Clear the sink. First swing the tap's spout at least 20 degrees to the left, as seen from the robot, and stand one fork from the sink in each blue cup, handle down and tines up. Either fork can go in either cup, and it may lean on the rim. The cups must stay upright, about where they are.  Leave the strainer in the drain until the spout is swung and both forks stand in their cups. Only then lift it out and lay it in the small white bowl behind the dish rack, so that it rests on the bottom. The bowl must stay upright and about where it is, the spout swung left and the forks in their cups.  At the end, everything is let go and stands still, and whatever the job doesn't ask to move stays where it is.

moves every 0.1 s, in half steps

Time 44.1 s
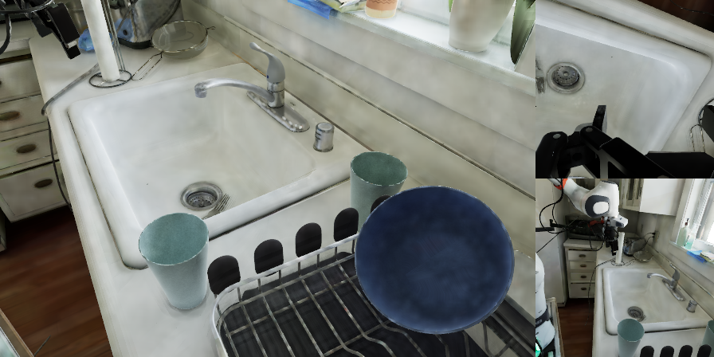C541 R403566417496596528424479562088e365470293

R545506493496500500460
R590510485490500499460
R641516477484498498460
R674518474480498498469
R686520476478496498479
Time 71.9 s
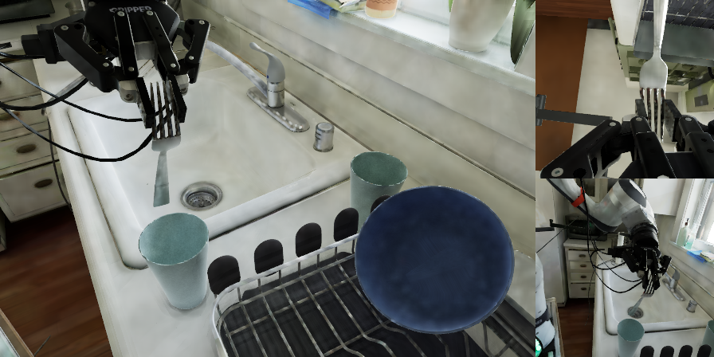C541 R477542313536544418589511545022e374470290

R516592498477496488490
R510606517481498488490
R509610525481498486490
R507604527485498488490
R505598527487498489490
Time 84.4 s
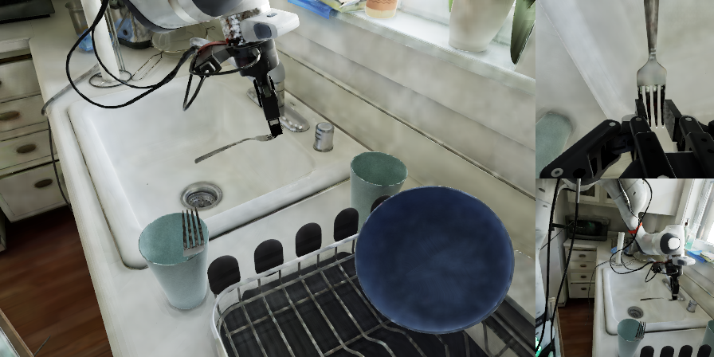C541 R504598399526595482495520598023e408482341

R562386468492574465490
R567390471492574465490
R569390473492574463490
R571388473492574463490
R573388476490574463490
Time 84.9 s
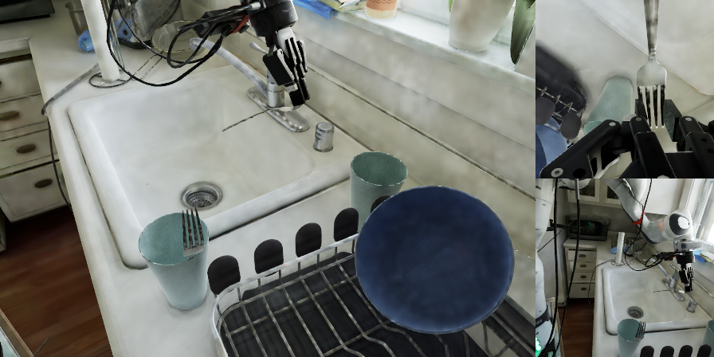C541 R515577390535587465545518588023e405481341

R575390480490574463490
R578394484488574463490
R580396488488574463490
R577402492488572464490
R573408496487568466490
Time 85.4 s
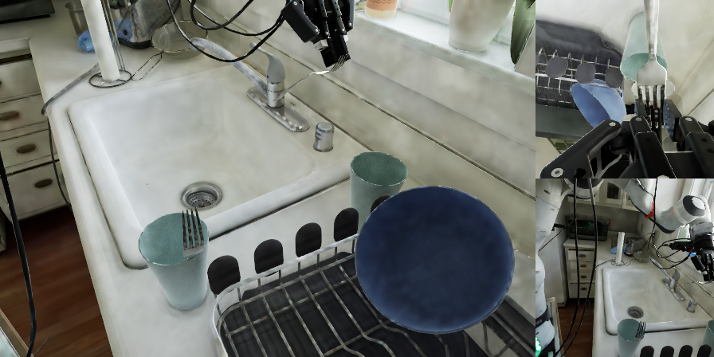C541 R527556381532577445583505556023e409486347

R553442512490546477490
R533476526493526489490
R517502532496512498490
R507510531
R503510526
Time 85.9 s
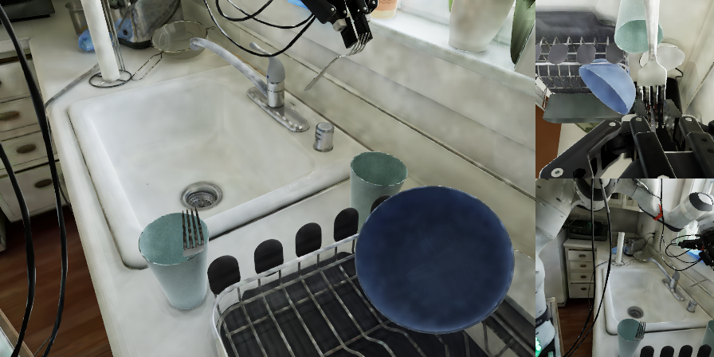C541 R532550381530572437591499542023e414493354

R501506524
R504502523
R506494521
R506488517
R505486511
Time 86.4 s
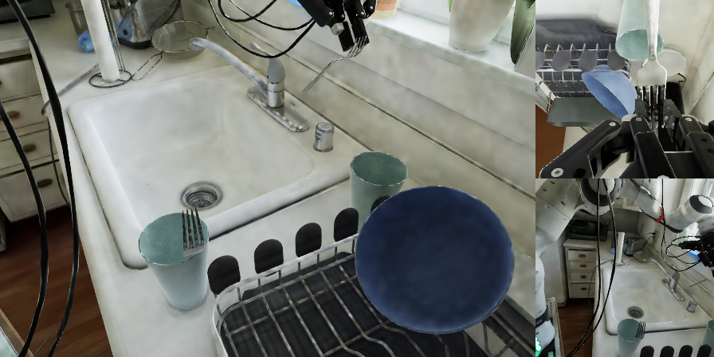C541 R532552383528572437591500541023e416497356

R502488502
R500494498
hold
R498502498
R496502498
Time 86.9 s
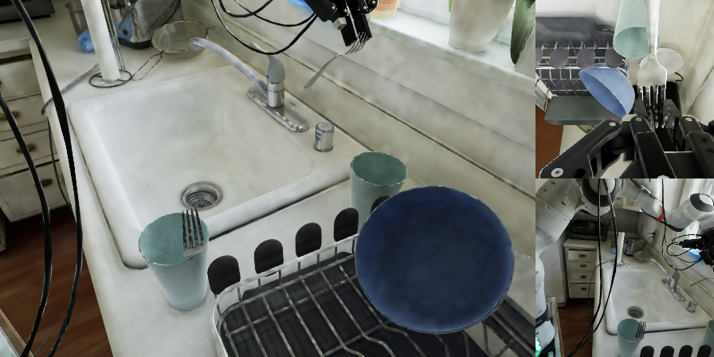C541 R533551384529572437591500542023e416497356

R496502500
R496502500
R496502500
R496502500
R496502500
R496502500
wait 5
R511492469497500494490
R525484436491502489490
R541476402484504482490
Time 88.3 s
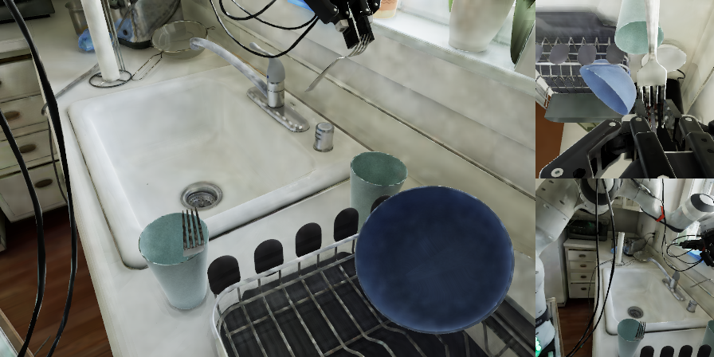C541 R534550379529571436591500542023e415495355

R549472381480506478490
R550474375478506476490
R547474376478506476490
R545478382478506476490
R544480388478506476490
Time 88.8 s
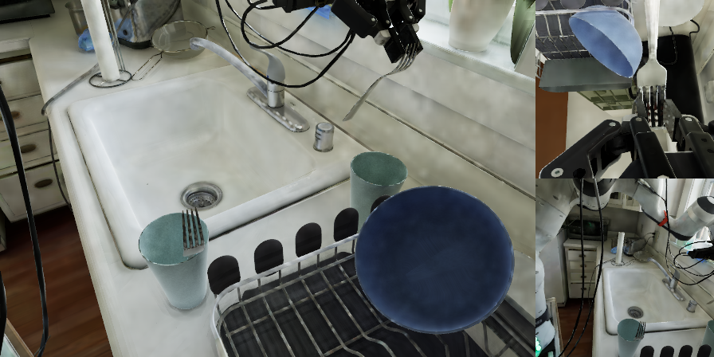C541 R543546356533558426592496538023e415492351

R540506412474504475490
R533528433472502475490
R523556470472500477490
R517570496472500479490
R515576514474498479490
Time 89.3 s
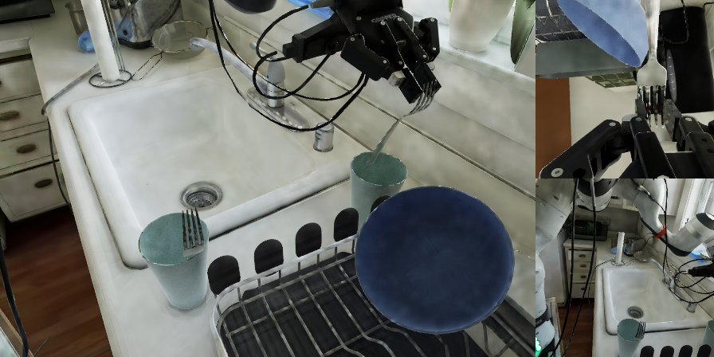C541 R545555346536545418593492536023e415493352

R518576520474498481490
R520568518478498482490
R521562514482498484490
R521552510485496486490
R521546506489496487490
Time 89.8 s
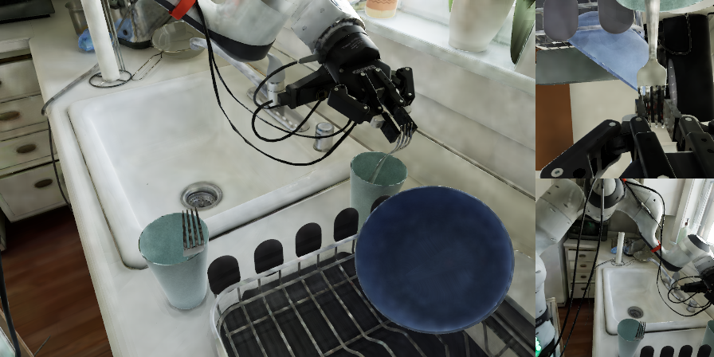C541 R544570348537536415593492537023e417501360

R519544506491496489490
R517544506491496489490
R515546506493496489490
R515548508493498489490
R515534508495498491490
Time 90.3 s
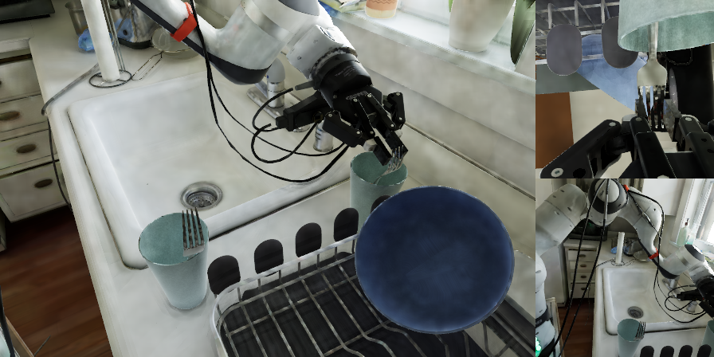C541 R543578349538534414592491537023e418505362

R519518508495498491490
R521506506497496492490
R521498506497496492490
R521496506497498492490
R519496506497498492490
